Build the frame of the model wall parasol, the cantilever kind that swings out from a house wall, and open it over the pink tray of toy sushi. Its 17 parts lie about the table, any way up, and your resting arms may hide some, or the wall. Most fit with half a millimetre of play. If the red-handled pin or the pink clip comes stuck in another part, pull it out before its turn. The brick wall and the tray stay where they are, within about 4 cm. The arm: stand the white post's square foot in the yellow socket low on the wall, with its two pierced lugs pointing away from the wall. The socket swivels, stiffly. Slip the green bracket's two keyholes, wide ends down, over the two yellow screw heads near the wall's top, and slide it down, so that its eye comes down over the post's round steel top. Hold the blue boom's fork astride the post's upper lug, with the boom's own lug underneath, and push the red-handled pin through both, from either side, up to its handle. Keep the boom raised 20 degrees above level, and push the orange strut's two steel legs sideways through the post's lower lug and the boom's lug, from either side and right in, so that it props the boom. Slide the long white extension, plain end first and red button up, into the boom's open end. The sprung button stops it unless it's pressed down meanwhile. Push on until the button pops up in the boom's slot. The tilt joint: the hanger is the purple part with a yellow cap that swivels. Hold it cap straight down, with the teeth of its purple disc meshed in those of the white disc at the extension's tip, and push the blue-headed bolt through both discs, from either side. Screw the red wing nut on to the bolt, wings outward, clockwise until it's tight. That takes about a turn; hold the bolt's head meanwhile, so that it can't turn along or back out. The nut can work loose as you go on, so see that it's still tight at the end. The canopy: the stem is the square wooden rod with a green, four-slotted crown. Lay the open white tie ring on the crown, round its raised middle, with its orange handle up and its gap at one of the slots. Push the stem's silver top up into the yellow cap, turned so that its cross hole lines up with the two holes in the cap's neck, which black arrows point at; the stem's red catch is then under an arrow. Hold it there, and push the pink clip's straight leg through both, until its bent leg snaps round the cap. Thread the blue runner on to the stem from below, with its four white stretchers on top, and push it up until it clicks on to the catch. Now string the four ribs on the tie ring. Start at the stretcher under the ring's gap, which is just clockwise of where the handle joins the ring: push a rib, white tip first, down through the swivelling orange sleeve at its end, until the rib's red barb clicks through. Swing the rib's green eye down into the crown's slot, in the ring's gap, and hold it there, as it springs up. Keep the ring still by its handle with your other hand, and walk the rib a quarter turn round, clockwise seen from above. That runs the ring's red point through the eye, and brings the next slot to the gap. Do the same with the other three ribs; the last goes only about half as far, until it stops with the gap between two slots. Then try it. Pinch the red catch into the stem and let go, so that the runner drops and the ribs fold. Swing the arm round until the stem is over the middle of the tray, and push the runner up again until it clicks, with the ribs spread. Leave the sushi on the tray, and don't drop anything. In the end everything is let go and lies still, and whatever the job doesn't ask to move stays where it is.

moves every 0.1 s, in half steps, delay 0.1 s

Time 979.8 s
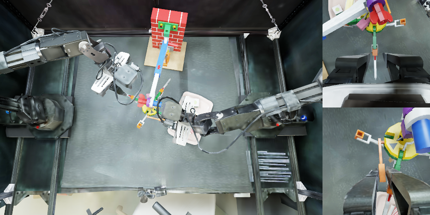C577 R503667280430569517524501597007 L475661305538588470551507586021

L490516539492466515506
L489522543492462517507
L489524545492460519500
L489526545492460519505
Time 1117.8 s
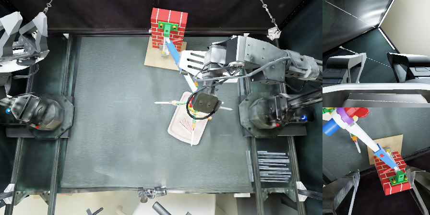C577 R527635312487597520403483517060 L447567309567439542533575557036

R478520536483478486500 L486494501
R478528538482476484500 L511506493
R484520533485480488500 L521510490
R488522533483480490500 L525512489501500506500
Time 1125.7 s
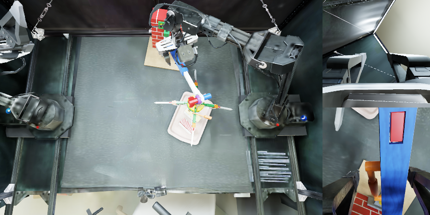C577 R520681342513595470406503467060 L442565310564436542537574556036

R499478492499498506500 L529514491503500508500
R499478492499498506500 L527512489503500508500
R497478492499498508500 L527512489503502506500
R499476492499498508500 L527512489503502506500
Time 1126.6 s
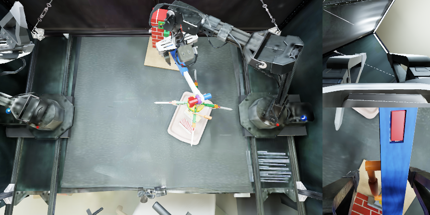C577 R520681343513595470406503467060 L442565310564436542536574556036

R499476492499498508500 L527512491503500506500
R499476492499498508500 L527514489503500508500
R499474490499498508500 L527512491503500506500
R499476490499496506500 L527512489503500506500
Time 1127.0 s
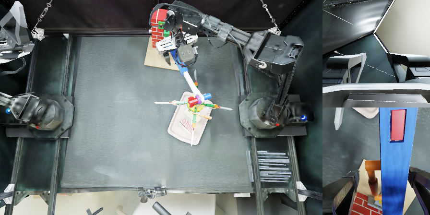C577 R520682343513595470406502467060 L442565310564436542536574557036

R497476490499496508500 L527512489503502506500
R499474490499496508500 L529514489503502508500
R499474490499498506500 L527512489503500508500
R497474490499498508500 L527512491501500506500
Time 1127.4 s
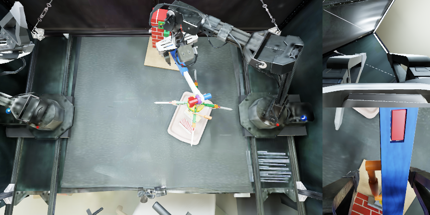C577 R520682343513595470406503467060 L442565310565436542536574557036

R497476490499496508500 L525510491501500506500
R497474490499496508460 L525510489503502506500
R497474490499498508460 L528512487503502506500
R499474490499498506460 L525510489503502506500
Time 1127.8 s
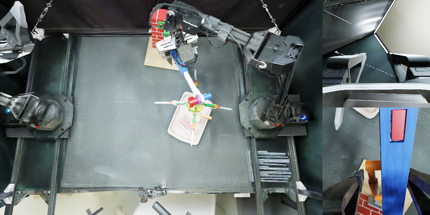C577 R520682343513595470406503467029 L442565310564436542536574557036

R497474490499496508471 L527512489503502506500
R497476490499496508472 L527512491503500506500
R499474490499496506472 L525510491501500506500
R499474490499498508490 L525510493501500506500
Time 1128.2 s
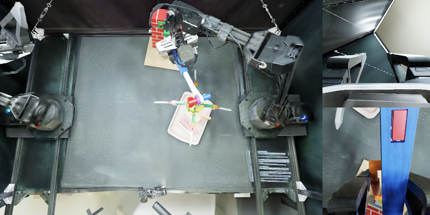C577 R520682343513595470406503467028 L442565310564436542536574557036

R497476490499498506490 L527512489503500506500
R497474490499498508490 L527512489503500506500
R499476490499498508490 L527510489503502506500
R497474490499498508490 L530512487503502506500
R497474490499498508490 L528512487503502506500
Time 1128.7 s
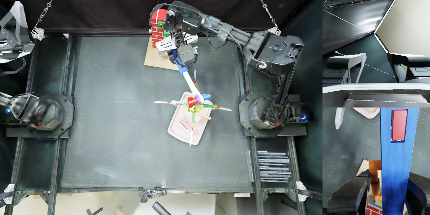C577 R520682343513595470406503467028 L442565310564436542536574556036

R497474490499498508490 L527512489503500506500
R497474490499498508490 L527510489503500506500
R499476492499498506490 L527512489503500506500
R497474490499498508490 L529512489503500508500
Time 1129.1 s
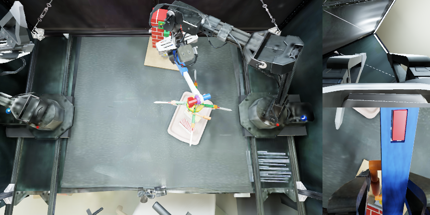C577 R520682343513595470406502467028 L441565311564436543536574556036

R499476492499498506490 L530512487503502508500
R499476492499498506490 L530512487503502506500
R499476490499498506490 L528510487503502506500
R499476490499498506490 L527510489503502506500
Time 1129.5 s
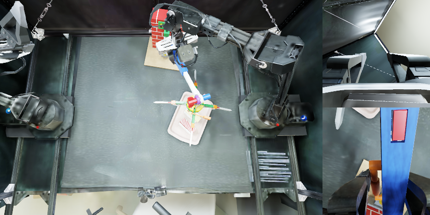C577 R520682343513595470406502467028 L442565311564436543536574556036

R499476490499498506490 L527512489503500506500
R499476492499498506490 L527512489503500506500
R499478490499498506490 L527512489503502506500
R499476492499498506490 L529512489503502506500
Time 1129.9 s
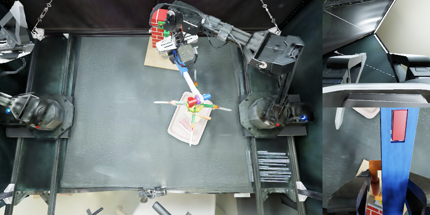C577 R520682343513595470406502467028 L442565311564436543536574556036

R499476490499496506490 L529512489503500506500
R497476490499496506490 L527512491503500506500
R499478492 L527512491503500506500
R499478492499498506490 L529514489505500509500
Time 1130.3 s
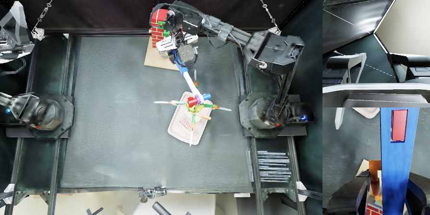C577 R520682343512595470406502467028 L442565310564436542537574556036

R497476490499498506490 L527512491503500508500
R499476492499498506490 L527512491503500508500
R499478492499498506490 L527512491503500506500
R497478490499496506490 L525510491503500506500
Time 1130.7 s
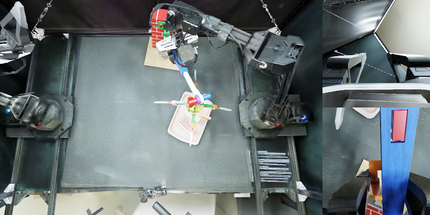C577 R520682343512595470406502467028 L442565310565436542536574556036

R499478492 L527512491503500506500
R499476492499498506526 L525510491503500506500
R499476492499498506526 L527512491503500506500
R499478492499498506522 L527512491503500506500
R501484494 L527512491503500506500
